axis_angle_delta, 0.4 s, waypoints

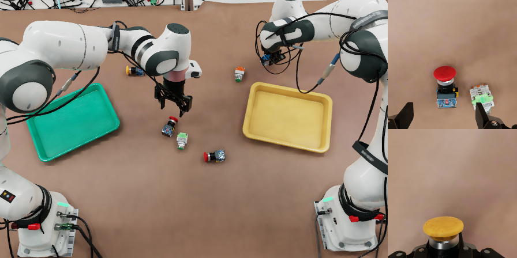R 622 -334 34, 0 0 -100, -86 -51 0, 29. L 348 77 98, -28 13 -95, -47 -88 2, 77. Camera -242 -20 1168, 43 1 -90, -2 -100 -2

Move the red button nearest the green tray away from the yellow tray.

right position: -0.2 -0.1 -0.1; gripper: 0.0
left position: -0.3 0.2 0.6; rotation: 0.62 0.17 0.76 1.2; gripper: 7.8
